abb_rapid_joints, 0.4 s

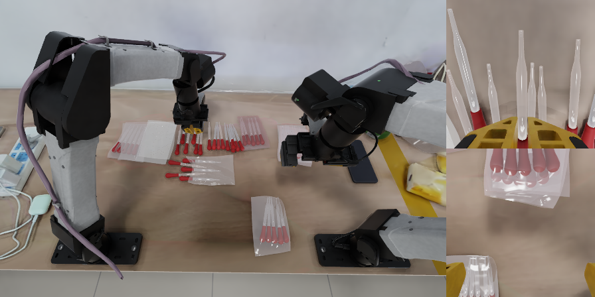R joints 36 70 53 -65 6 36, 181 -198 115, 17 -1 -99, 0 -100 1, 93. L joints -30 122 92 -61 2 -28, 343 104 32, -2 -1 -100, -4 -100 1, 5. Camera -79 1 562, 55 2 -83, 1 -100 -2
T_ROB_R: MoveAbsJ [36.1,69.6,52.6,-65.5,6.1,35.8], vmax, fine, tool0;
T_ROB_R: g_MoveTo 92.9;
T_ROB_L: MoveAbsJ [-30.4,122.0,91.9,-60.6,1.6,-28.1], vmax, fine, tool0;
T_ROB_L: g_MoveTo 5.5;

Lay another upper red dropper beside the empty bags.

T_ROB_R: g_MoveTo 94.0;
T_ROB_L: MoveAbsJ [-29.3,120.3,91.4,-59.5,0.9,-27.0], vmax, fine, tool0;
T_ROB_L: g_MoveTo 1.5;
